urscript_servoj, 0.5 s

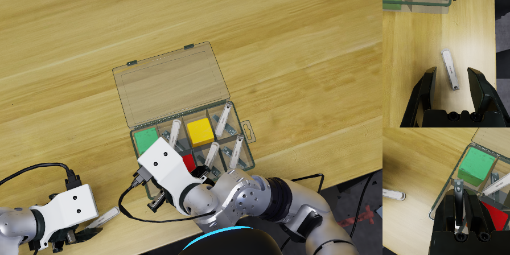R joints -52 -13 37 -23 100 61 -85, 270 47 70, 63 36 -68, 51 -86 1, 11. L joints -49 93 -53 -8 -45 2 -61, 221 169 56, 2 -60 -80, -100 -4 0, 38. Camera 85 38 918, 27 -8 -96, -27 -96 0
servoj([-0.9061, -0.2342, 0.6412, -0.4092, 1.7370, 1.0568, -1.4762]) # right
rq_move(222) # right
servoj([-0.8612, 1.6306, -0.9336, -0.1482, -0.7783, 0.0314, -1.0602]) # left
rq_move(137) # left

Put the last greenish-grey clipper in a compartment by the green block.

servoj([-0.8420, -0.2411, 0.6802, -0.4055, 1.5879, 1.0506, -1.3445]) # right
rq_move(255) # right
servoj([-0.7694, 1.5589, -0.9675, -0.0849, -0.7821, -0.0420, -0.9493]) # left
